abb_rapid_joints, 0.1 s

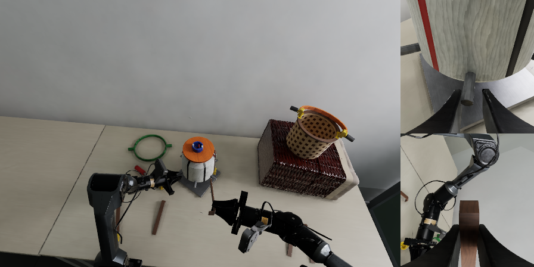R joints 38 61 -32 -70 -43 -10, 151 -16 328, 24 97 -4, 34 -4 94, 15. L joints 2 120 -46 70 -57 -24, 393 148 74, 50 -77 -40, -83 -56 3, 19. Camera -111 36 962, 66 2 -75, 6 -100 3
T_ROB_R: MoveAbsJ [37.6,60.5,-32.5,-70.1,-43.3,-9.9], vmax, fine, tool0;
T_ROB_R: g_MoveTo 14.8;
T_ROB_L: MoveAbsJ [1.7,119.7,-45.9,69.6,-57.2,-24.1], vmax, fine, tool0;
T_ROB_L: g_MoveTo 18.9;

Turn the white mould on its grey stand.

T_ROB_R: g_MoveTo 0.0;
T_ROB_L: MoveAbsJ [-7.9,116.0,-32.9,42.1,-60.3,-10.4], vmax, fine, tool0;
T_ROB_L: g_MoveTo 17.9;
